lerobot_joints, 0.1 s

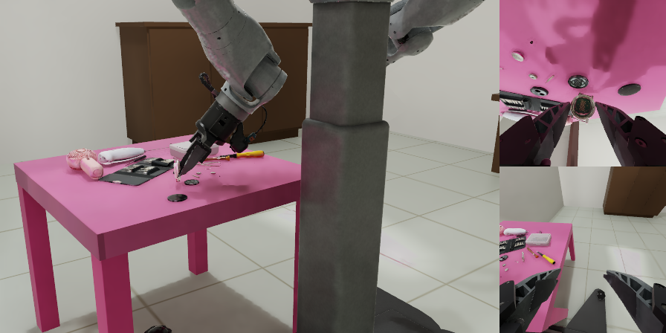R joints -139 -76 87 -108 8 4 -1, 244 -199 165, 78 13 -61, 16 -99 0, 79. L joints 80 -69 -16 -68 94 46 -75, 243 212 37, 30 56 -77, -88 47 0, 41. Camera -669 613 323, 81 -51 -28, -53 -85 0
{"right_j1.pos": -139.0, "right_j2.pos": -76.4, "right_j3.pos": 86.5, "right_j4.pos": -108.0, "right_j5.pos": 7.8, "right_j6.pos": 3.6, "right_j7.pos": -1.3, "right_grip.pos": 100, "left_j1.pos": 79.7, "left_j2.pos": -69.3, "left_j3.pos": -16.2, "left_j4.pos": -68.4, "left_j5.pos": 93.9, "left_j6.pos": 46.4, "left_j7.pos": -75.1, "left_grip.pos": 52}

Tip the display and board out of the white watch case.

{"right_j1.pos": -139.0, "right_j2.pos": -76.4, "right_j3.pos": 86.5, "right_j4.pos": -108.0, "right_j5.pos": 7.8, "right_j6.pos": 3.6, "right_j7.pos": -1.3, "right_grip.pos": 100, "left_j1.pos": 80.9, "left_j2.pos": -67.2, "left_j3.pos": -17.5, "left_j4.pos": -69.9, "left_j5.pos": 93.4, "left_j6.pos": 45.9, "left_j7.pos": -73.9, "left_grip.pos": 43}
